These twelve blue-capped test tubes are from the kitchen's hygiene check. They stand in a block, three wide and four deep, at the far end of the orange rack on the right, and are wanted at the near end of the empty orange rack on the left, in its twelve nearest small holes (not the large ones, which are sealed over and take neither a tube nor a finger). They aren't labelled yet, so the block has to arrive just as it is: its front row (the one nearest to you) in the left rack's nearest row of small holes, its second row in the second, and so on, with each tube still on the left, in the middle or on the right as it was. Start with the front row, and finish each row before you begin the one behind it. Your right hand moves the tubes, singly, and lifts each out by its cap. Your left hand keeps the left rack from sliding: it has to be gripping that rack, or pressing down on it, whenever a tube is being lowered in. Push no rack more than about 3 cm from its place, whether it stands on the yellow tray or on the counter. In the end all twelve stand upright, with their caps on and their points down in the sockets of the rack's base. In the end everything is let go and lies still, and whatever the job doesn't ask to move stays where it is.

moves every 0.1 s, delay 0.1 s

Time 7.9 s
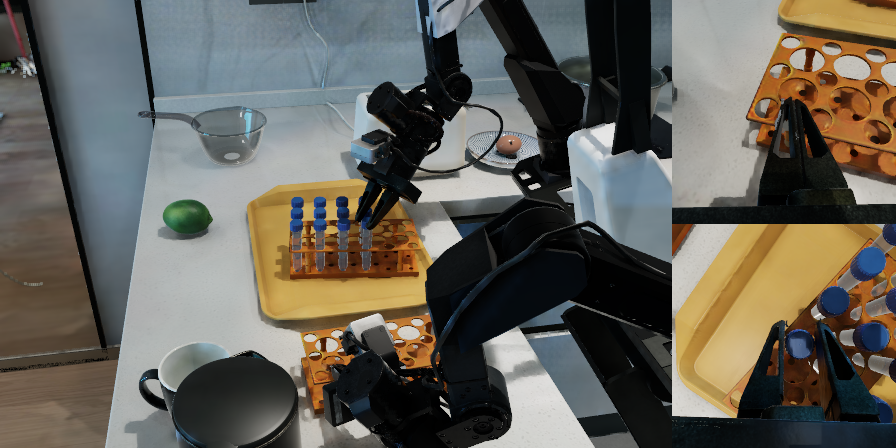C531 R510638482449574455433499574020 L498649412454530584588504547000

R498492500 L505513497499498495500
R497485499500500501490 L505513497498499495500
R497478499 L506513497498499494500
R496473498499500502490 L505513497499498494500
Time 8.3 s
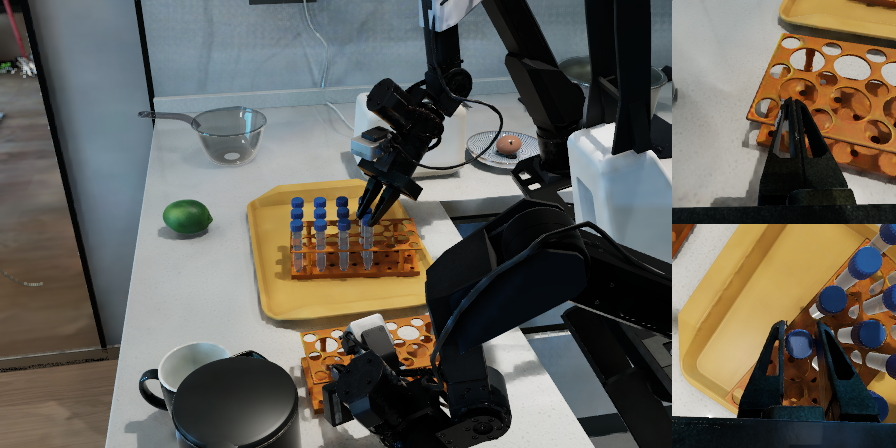C531 R510635483450575456433499574020 L498649412454530584588504547000

R496470499 L505513497499498495500
R497469498 L506513497498499495500
R501465492 L506513497498499495500
R505462486 L505513497499498495500
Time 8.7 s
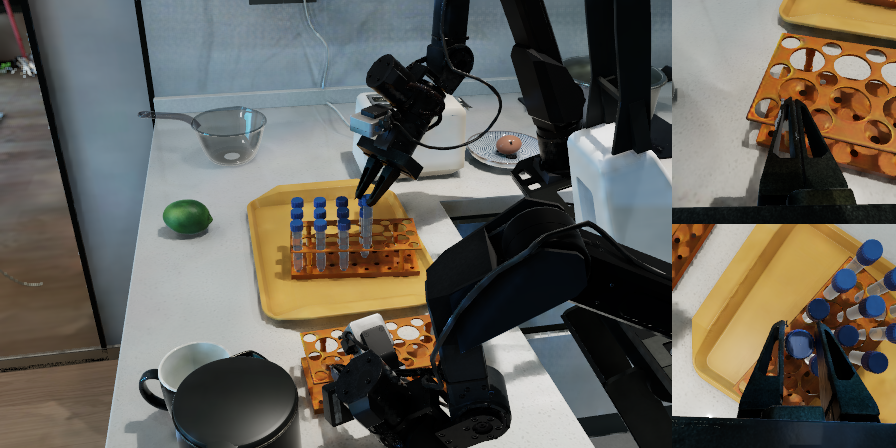C531 R510625483450575456433498574020 L498649412454530584588504547000

R514463471499497501490 L505513497499498495500
R520467460499495500490 L506514497498499495500
R527474446499493500490 L506514497498499495500
R530478438498493500490 L506514497499499494500
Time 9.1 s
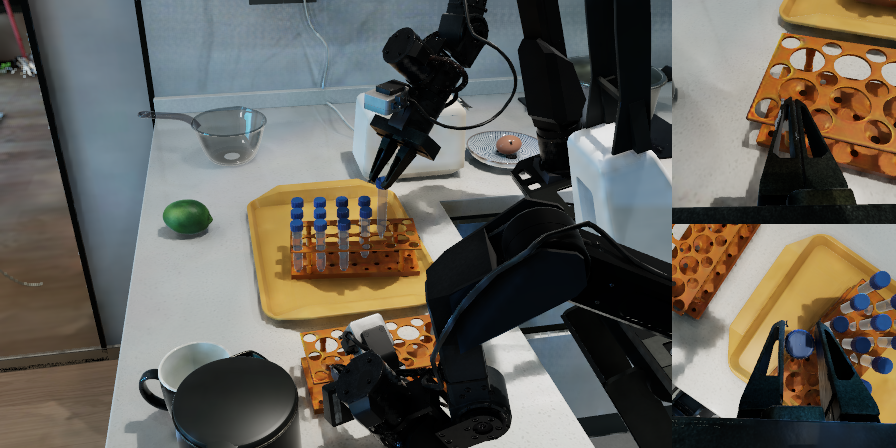C531 R517613470451575455431498572020 L498649412454530584588504547000

R533486432498492500490 L506514497499498494500
R534494431499492500490 L506514497499498494500
R535500431499492500490 L506514497498499495500
R535502431499492500490 L506514497498499495500
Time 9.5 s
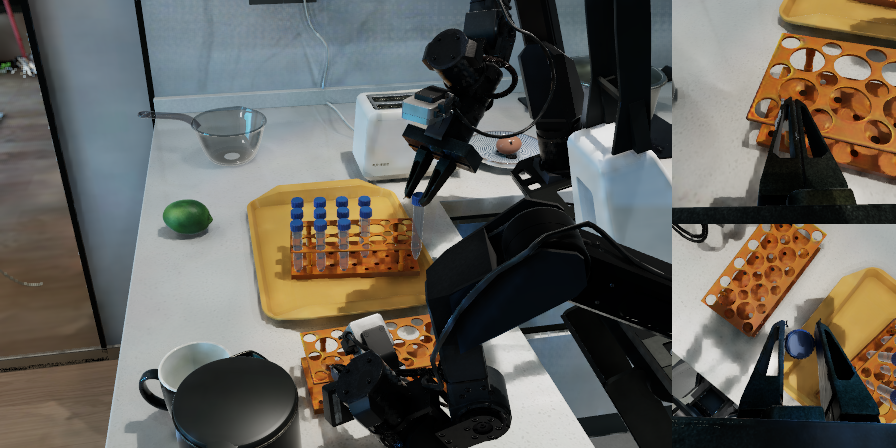C531 R528610448455574451426499567020 L498649412454529584588504547000

R532505439500493500490 L506514497499499494500
R528507446500494500490 L506513497499498494500
R521510457499496500490 L506513497499498494500
R517513466499497500490 L506513497498499495500
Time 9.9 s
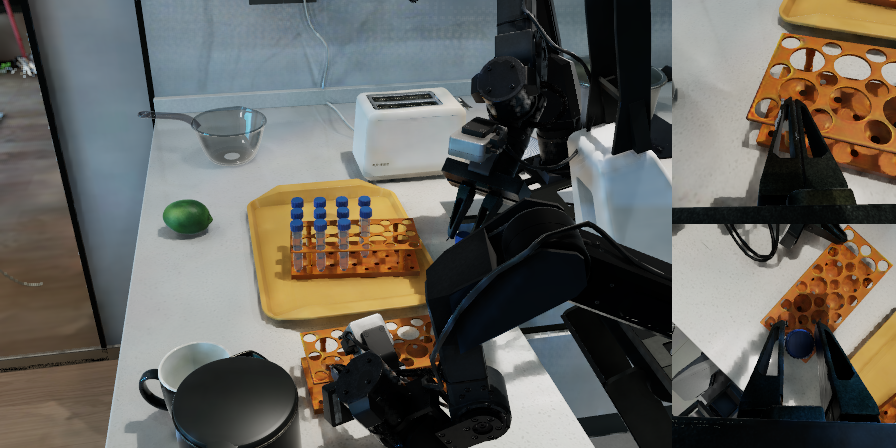C531 R539612426459574447420499561020 L498649412454529584588504547000

R509517482 L506514497498499495500
R504517492 L506514497499499494500
R501514498 L506514497499498494500
R500511500 L506514497499498494500
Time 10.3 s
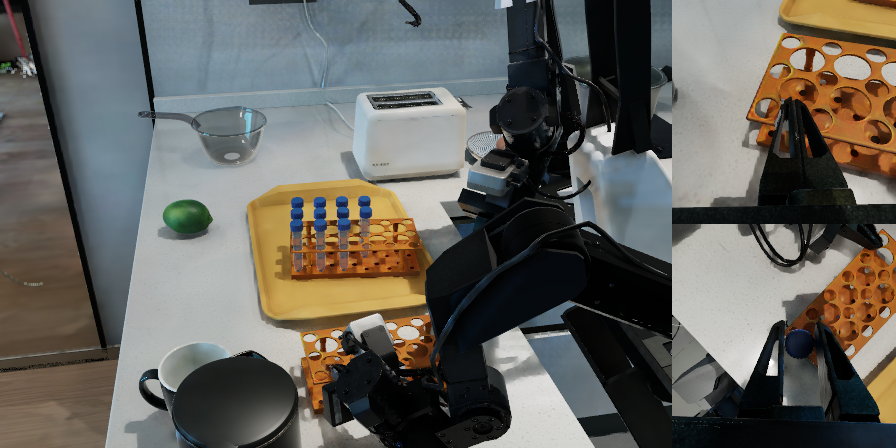C531 R543619419460574446419500559020 L498649412454530584588504547000

R500507500 L506514497498499495500
R499506500 L506514497498499495500
R499503500 L506514497498499494500
L505514497499498494500
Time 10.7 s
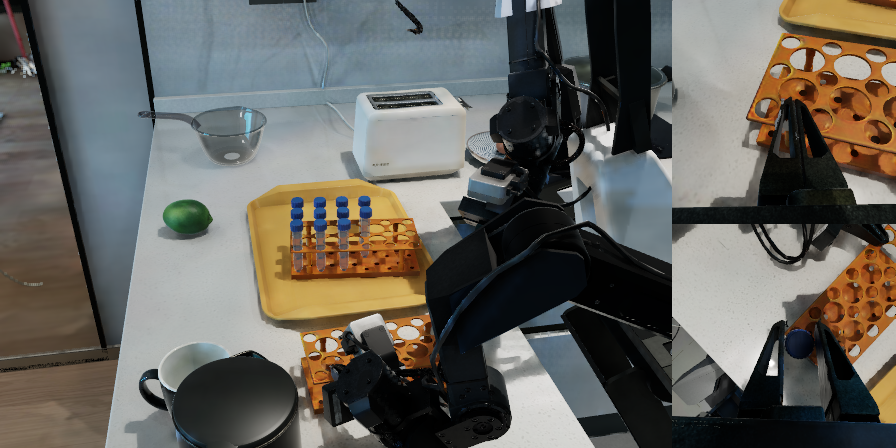C531 R543621419460574446419500559020 L498649412454530584588504547000

L506514497499498495500
L506514497498499495500
L506514497498499495500
L506514497499498494500
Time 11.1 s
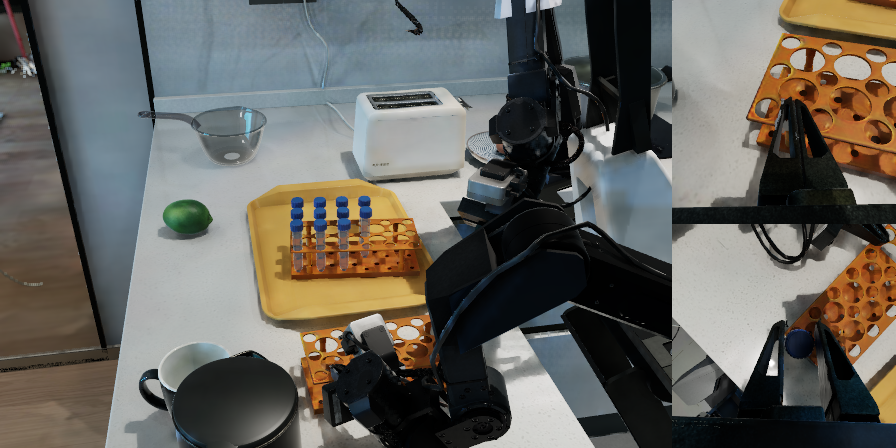C531 R543621419460574446419500559020 L498649412454529584588505547000

L506514497499498494500
L506514497498499495500
L506514497498499495500
L506514497499499494500
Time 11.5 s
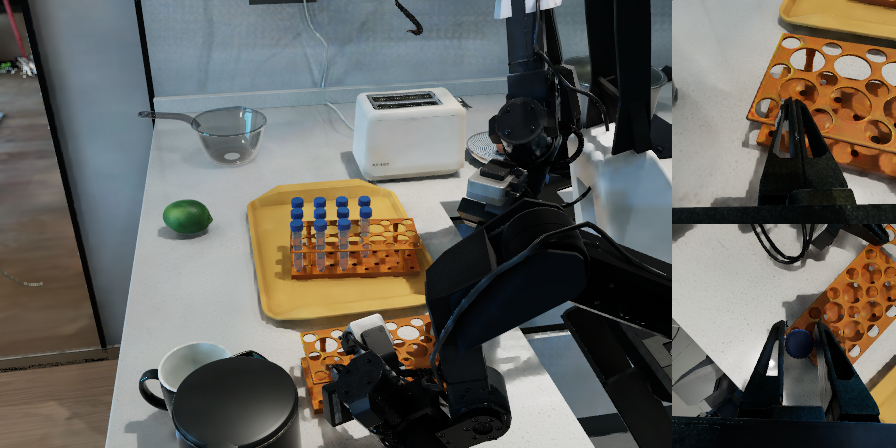C531 R543621419460574446419500559020 L498649412454529584588505547000

R494501498500501499490 L506514497499498494500
R488503496501502499490 L506514497499498494500
R489507497 L506514497498499494500
R496511498 L506514497498499495500
R500514500 L506514497499498494500
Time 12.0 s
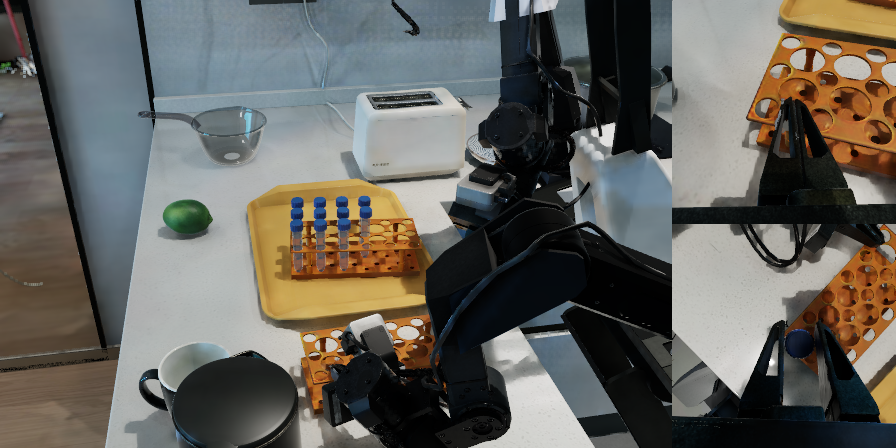C531 R540623418460575447420500560020 L498649412454530584588504547000

R501514500 L506514497499498494500
R501516501 L506515497498499495500
R501518501 L506515497498499495500
R500520501 L506515497498498494500
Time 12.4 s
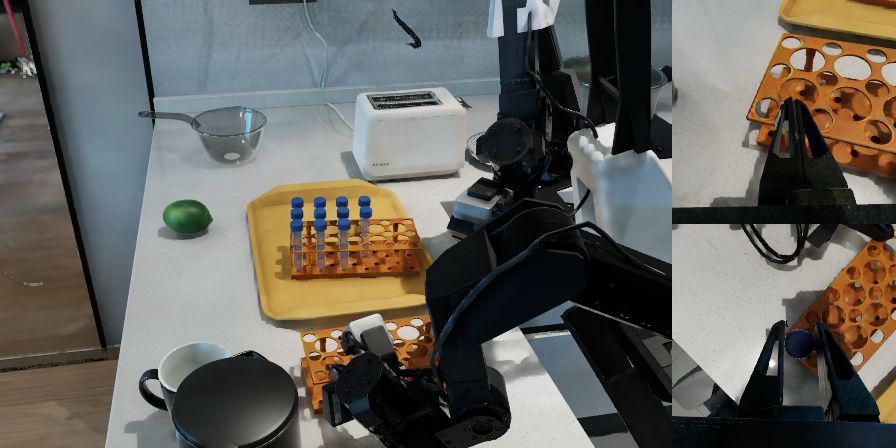C531 R540628418460574446420500560020 L498649412454529584588504547000

R500522501 L506515497499498494500
R501521500 L506515497499498494500
R501519500 L506514497498499495500
R500515500 L506514497498499495500
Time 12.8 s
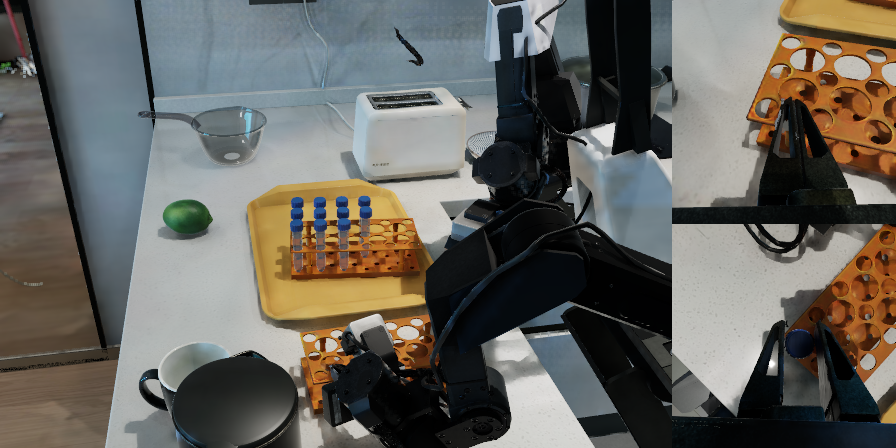C531 R540636418460574447420500560020 L498649412454529584588504547000

R500512500 L506514497498499494500
R500506500 L506515497498498494500
R501503500 L506514497499498494500
L506514497499498494500
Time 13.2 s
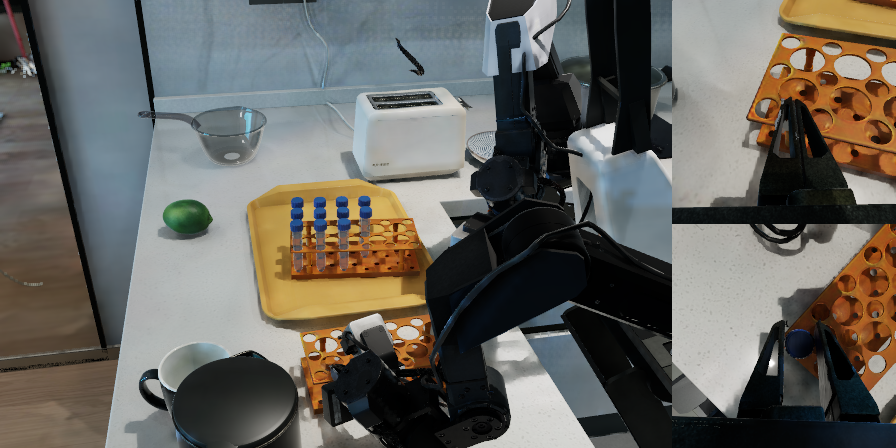C531 R540638418460575447420500560020 L498649412454529584588505547000

L506515497498499495500
L506515497498499495500
L506515497499498494500
L506515497499498494500
L506515497498499494500
L506514497498499494500
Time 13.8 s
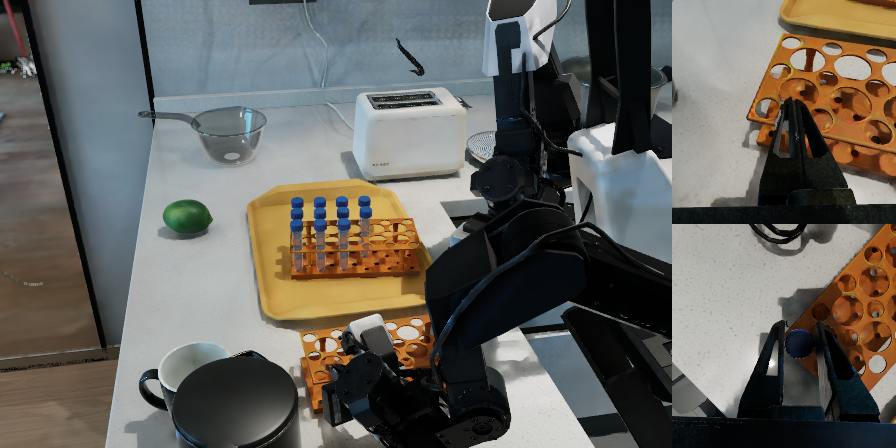C531 R540638418460575447420500560020 L498649412454529584588504547000

L506514497498498494500
L506514497499498495500
L506514497499498495500
L506514497498499494500
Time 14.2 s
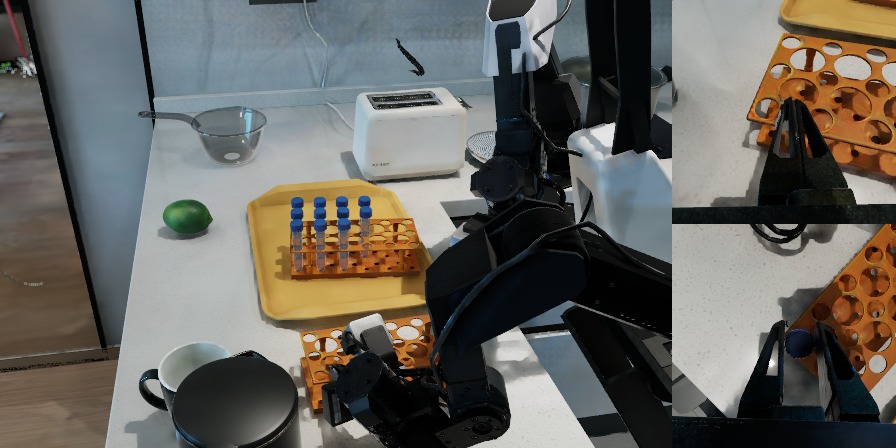C531 R540639418460575447420500560020 L498649412454529584588505547000

L506514497498499494500
L506514497499499494500
L506514497499499495500
L506514497499498495500
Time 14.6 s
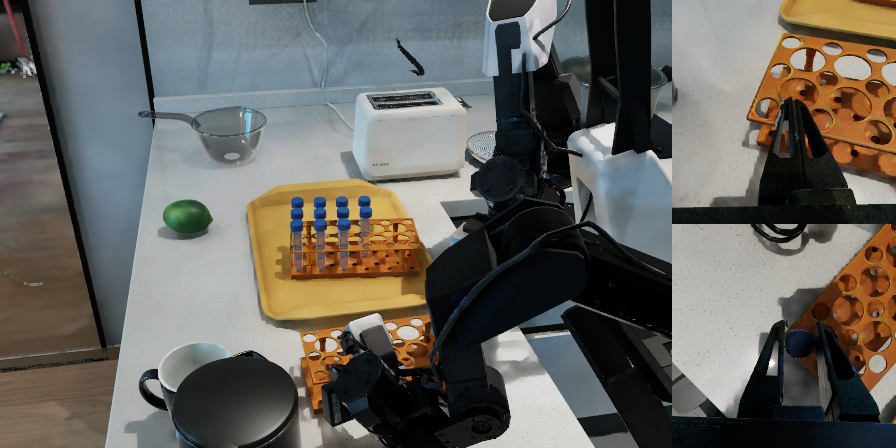C531 R540639418460575447420500560020 L498649412454530584588504547000

R500500500499500500514 L506514497499498494500
R500500500499500500505 L506514497498499494500
L506514497498499494500
L506515497498498494500
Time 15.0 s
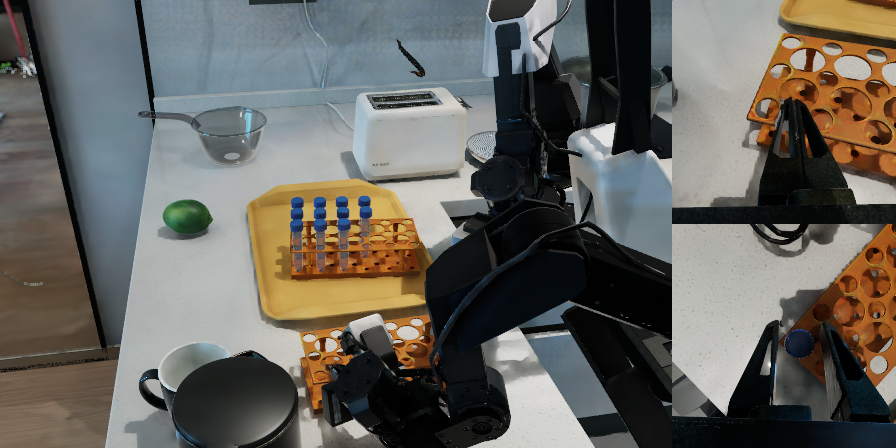C531 R540638418460574446420501560025 L498649412454530584588504547000

L506514497499498495500
L506514497499498495500
L506514497498499495500
R499492499 L506514497498499494500
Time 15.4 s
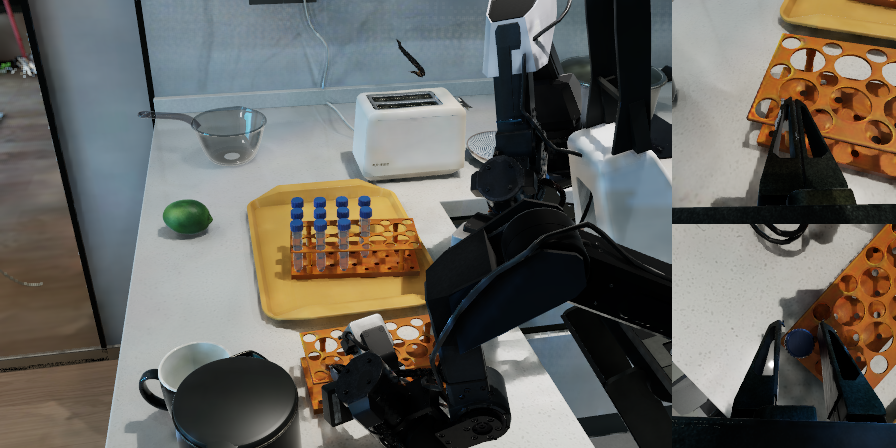C531 R540639418460574446420501560025 L498649412454529584588505547000

R499485498499500501500 L506515497499499494500
R499478498 L506514497499498494500
R498472498 L506514497499498494500
R495470508499501501500 L506514497498499495500
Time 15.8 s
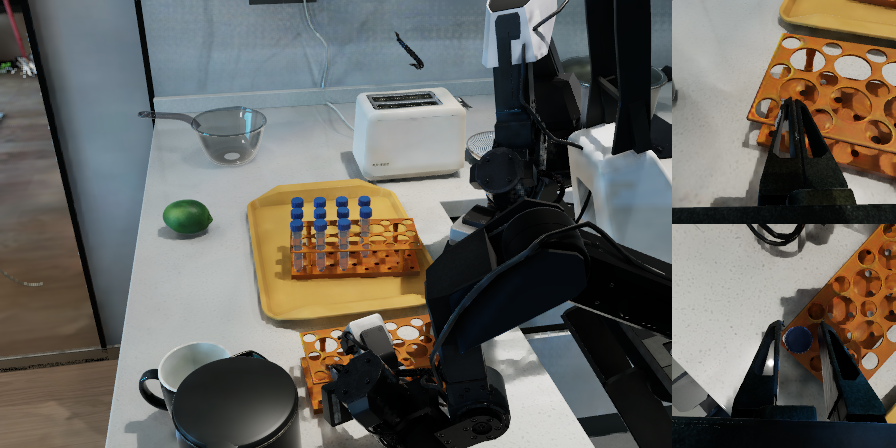C531 R539634419460575447420500560025 L498649412454529584588504547000

R493468517500502501500 L506514497498499495500
R485473535500503500500 L506514497498498494500
R481481548500504500500 L506514497499498494500
R476490558500505500500 L506514497499498494500
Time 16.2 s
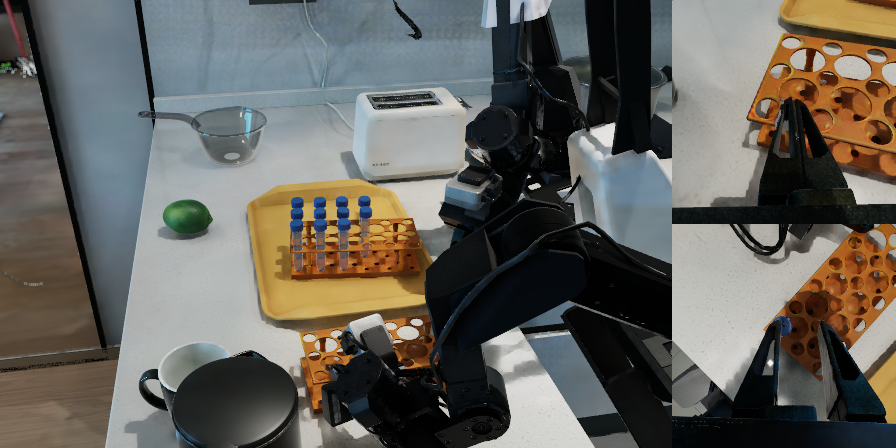C531 R535624430459575448422500562025 L498649412454529584588504547000

R476493559500505500500 L506515497498499495500
R476496561500505500500 L507515497498499495500
R475497561500506501500 L507515497498499494500
R475498562500506501500 L506515497499498494500
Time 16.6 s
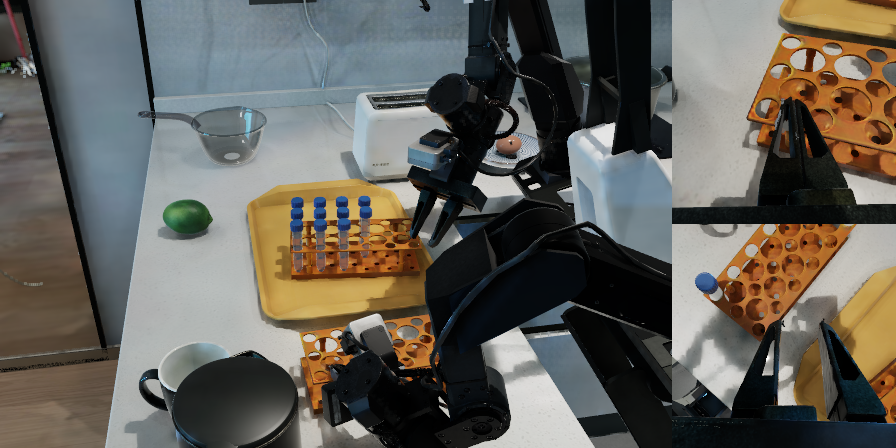C531 R526623452456575450425501566025 L498649412454529584588505547000

R476499562501506501500 L506515497499498494500
R475500562501506501500 L506515497498499494500
R475501561500506501500 L507514497498499494500
R476505557500506501500 L507514497498498494500
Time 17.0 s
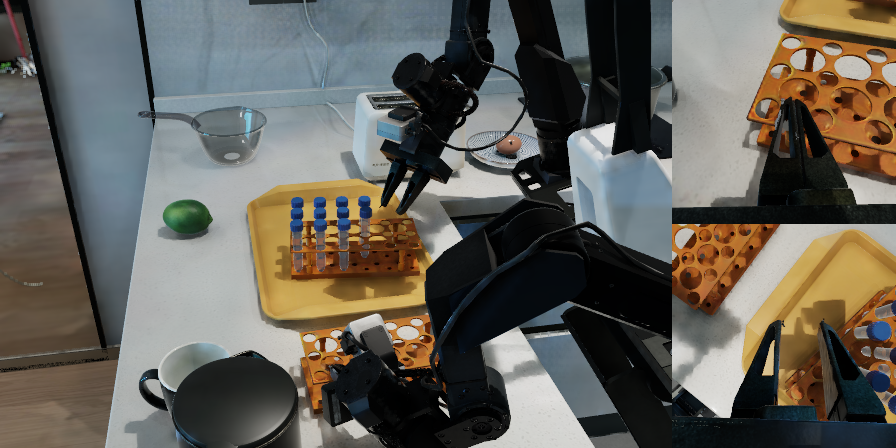C531 R517623474454574452428501570025 L498649412454529584588504547000

R479508553501506500500 L507514497499498494500
R484513541501505500500 L507514497499499494500
R488515531501504500500 L506515497499499495500
R495517517 L506515497499499494500
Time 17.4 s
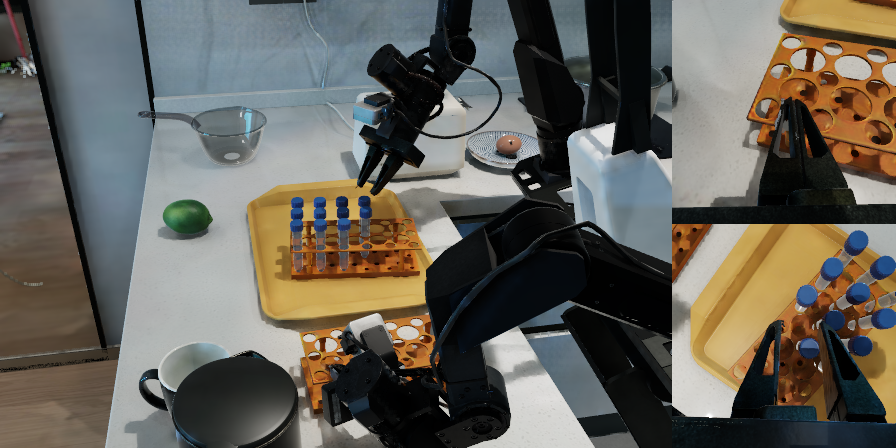C531 R511627490450574454432500573025 L498649412454529584588505547000

R498516508 L507515497499499494500
R500512501 L507515497498499494500
R500509500 L507515497498499494500
R500504500 L506515497499498494500
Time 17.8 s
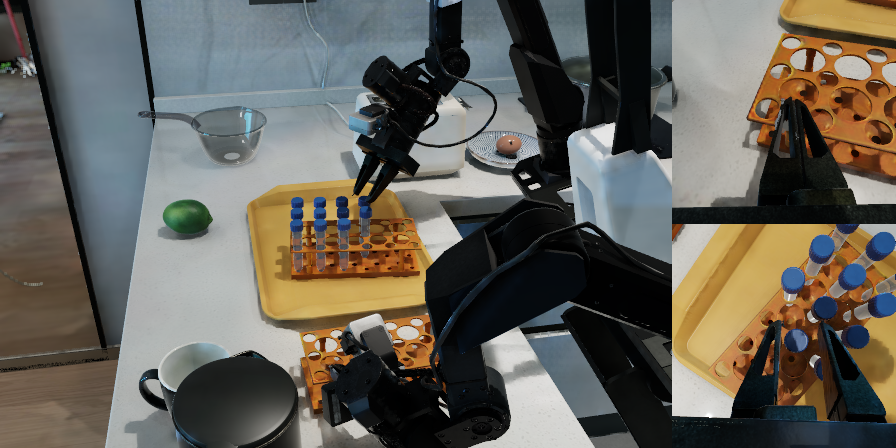C531 R510631492450574455433500574025 L498649412454529584588505547000

L506515497499498494500
L507515497498499494500
L507514497498499494500
L507514497498498494500
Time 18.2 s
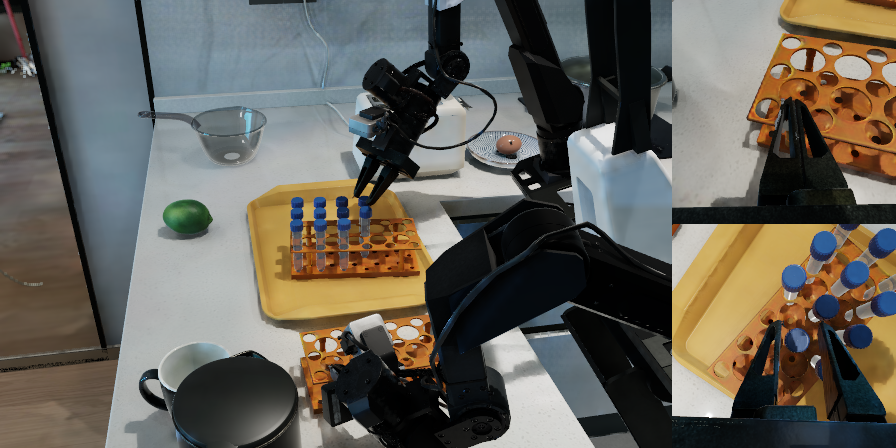C531 R510632492450574455433500574025 L498649412454529584588505547000

L507515497499498494500
L507515497499499494500
L507515497499499494500
L507515497499499494500
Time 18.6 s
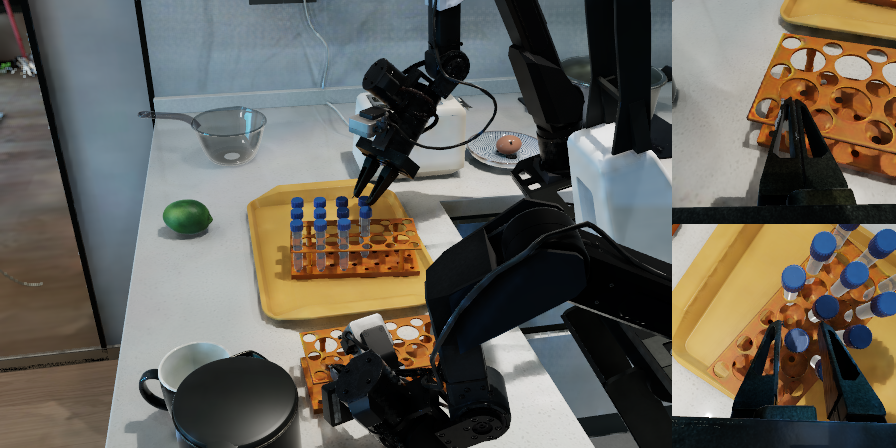C531 R510632492450574455433500574025 L498649412454529584588505547000

R500505501 L507515497499499494500
R501511502500499498500 L507515497499499494500
R502516502 L507515497499499494500
R501515502 L507515497498499494500
R500512500 L507515497498499494500
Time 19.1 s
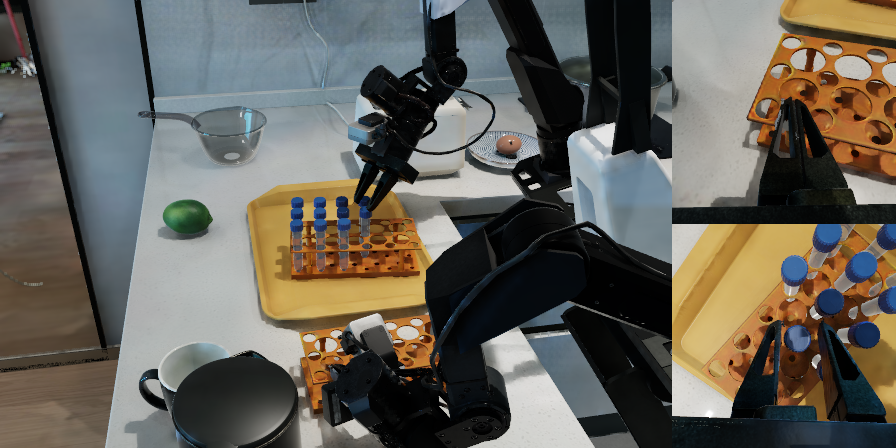C531 R510635492452575455432501573025 L498649412454529584588505547000

R501509500 L507515497499499494500
R500505500500500500486 L507515497499499494500
R500502500500500500486 L507515497499499494500
R500501500500500500491 L507515497499499494500
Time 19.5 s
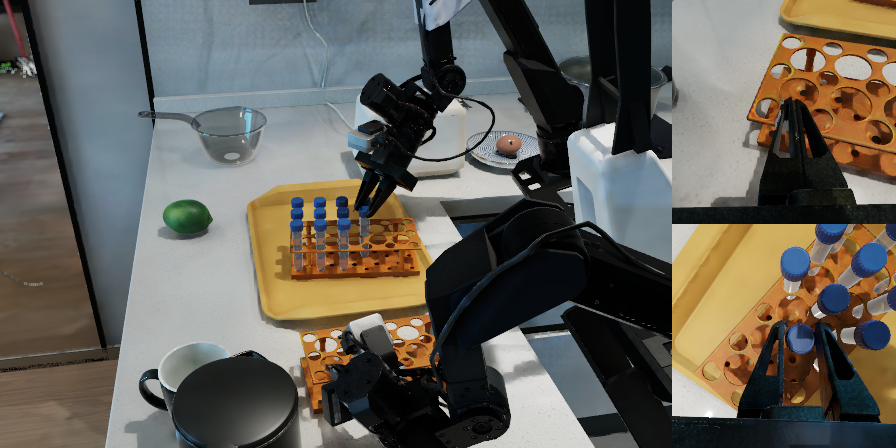C531 R510638492452575455432501573020 L498649412454529584588505547000

R501501500500500500491 L507515497499499494500
R501501500500500500492 L507515497499499494500
R499493500500500501490 L507515497499499494500
R497485499499500502490 L507515497499499494500
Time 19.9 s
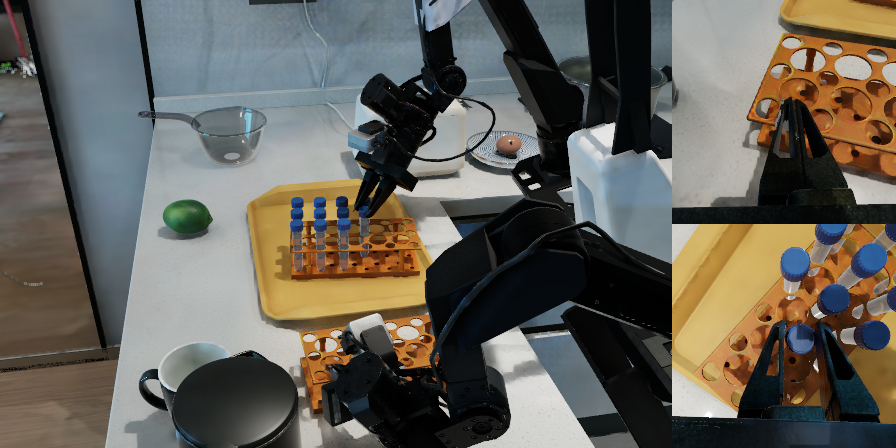C531 R510638492452575454432501573020 L498649412454529584588505547000

R497477498 L507515497499499494500
R496473498499500503490 L507515496499499494500
R496470499499500503490 L507515497499499494500
R497469499 L507515497499499494500
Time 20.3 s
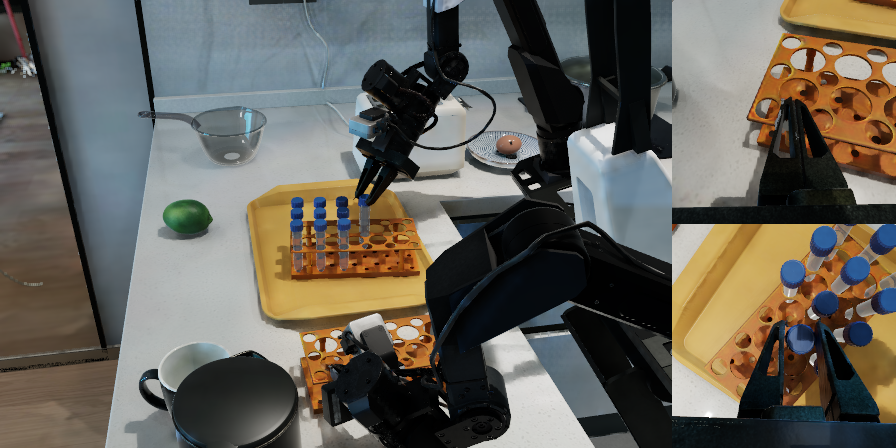C531 R510631493451574454432500573020 L498649412454529584588505547000

R501465492 L507516497499499494500
R504462485500499502490 L507516497499499494500
R512465469499497501490 L507515497499499494500
R518469457499496500490 L507515497499498494500
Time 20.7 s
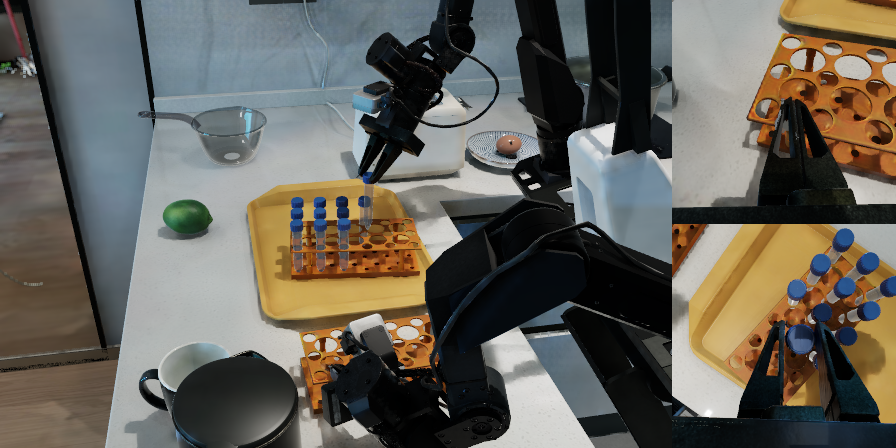C531 R512618488451575455432499573020 L498649412454529584588505547000

R524476443499494500490 L507515497499498494500
R526480436499494501490 L507516497498499494500
R528487431498493501490 L507516497498499494500
R529493430498493500490 L507516497498499494500
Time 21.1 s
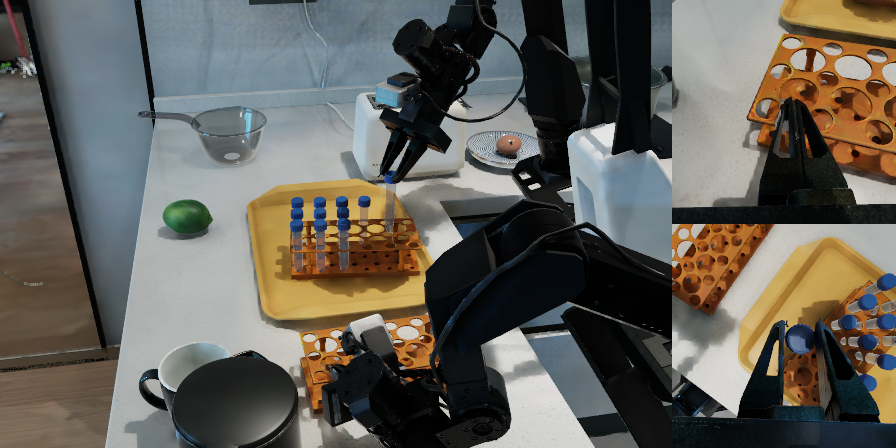C531 R520612470452574453429499570020 L498649412454529584588505547000

R529500431499493500490 L507515497498499494500
R529502431499493500490 L507515497499499494500
R527506438499494500490 L507515497499498493500
R525508444500495500490 L507515497499498493500
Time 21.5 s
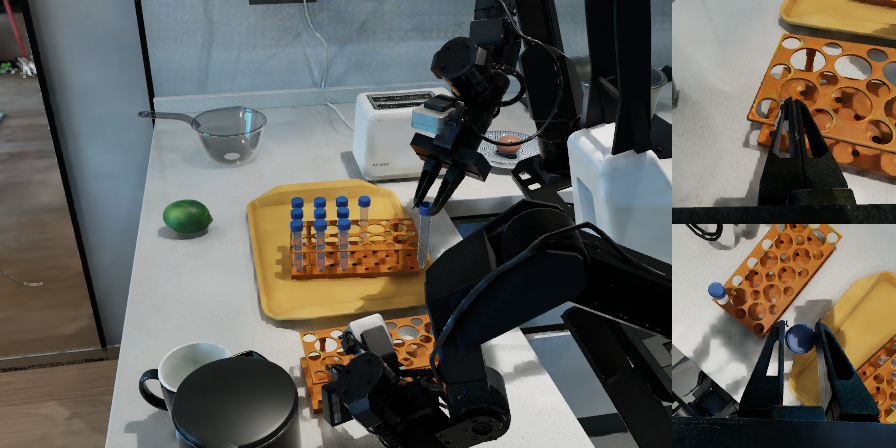C531 R530612445456574449424499565020 L498649412454529584588505547000

R519512456500496500490 L507515497498499494500
R515514465499497500490 L507515497498499494500
R508517481 L507515497499499494500
R503517492 L507515497499498494500
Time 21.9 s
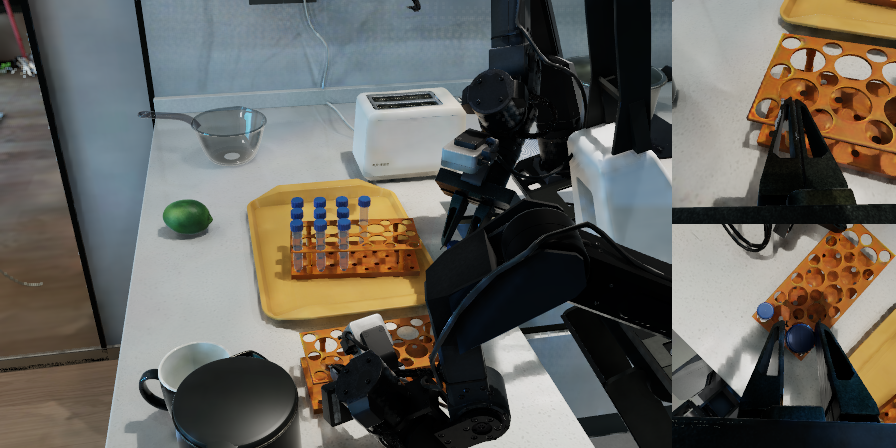C531 R537617430459574447421499561020 L498649412454529584588505547000

R500514498 L507515497499498494500
R501511500 L507515497498499494500
R501507499 L507515497498499494500
R500506500 L507515497498499494500
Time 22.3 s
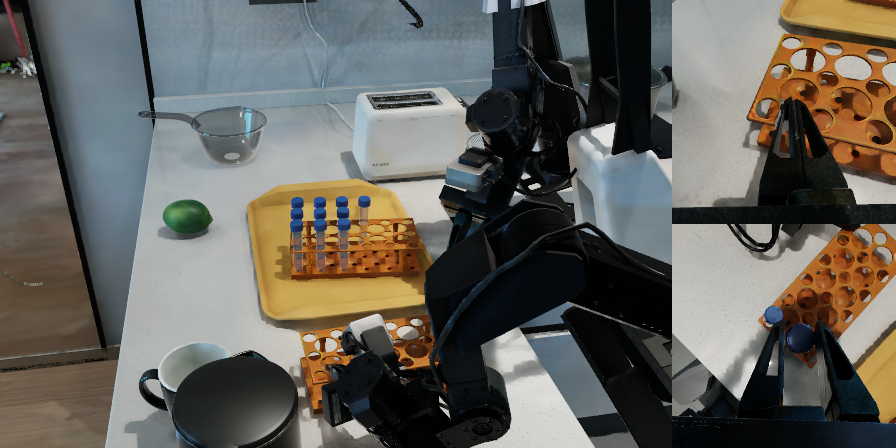C531 R538622428459574446421500561020 L498649412454529584588505547000

R500502500 L507516497499499494500
L507516497499498494500
L507516497499498493500
L507516497498499494500
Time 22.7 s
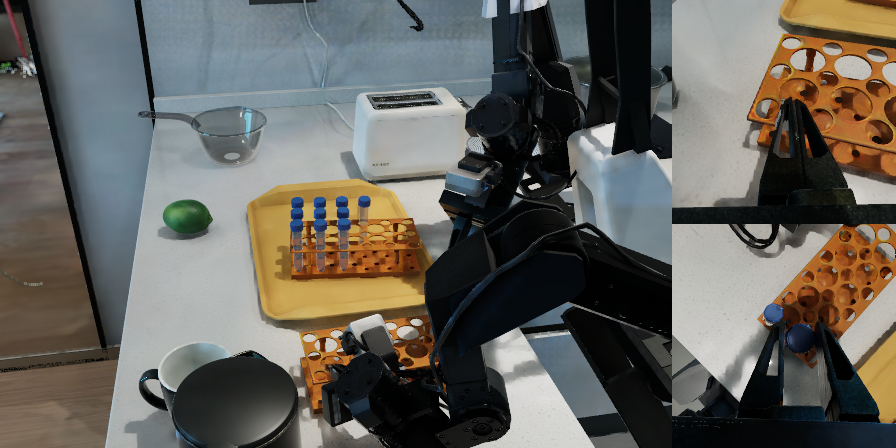C531 R538623428459574447421500561020 L498649412454529584588505547000

L507515497498499494500
L507515497498498493500
L507515497498498493500
L507515497499499493500
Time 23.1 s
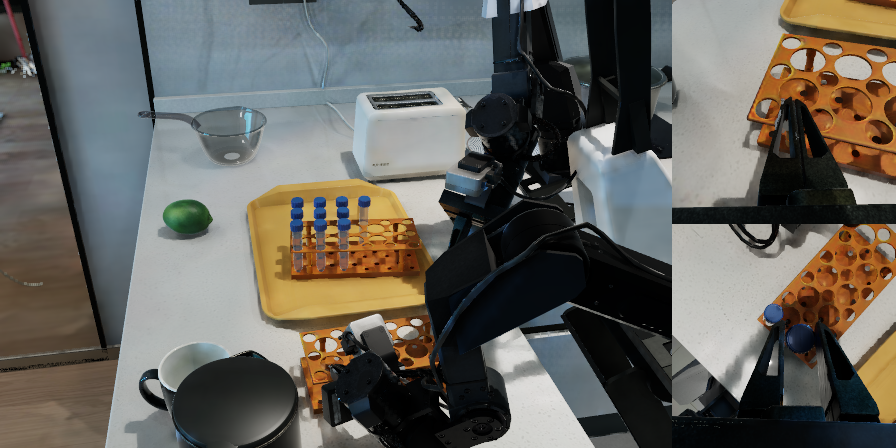C531 R538623428459574447421500561020 L498649412454529584588505547000

L507515497499499494500
L507515497498499494500
R500504499 L507515497498499494500
R501507498501499499490 L507515497499498494500
R501511499 L507515497499498494500
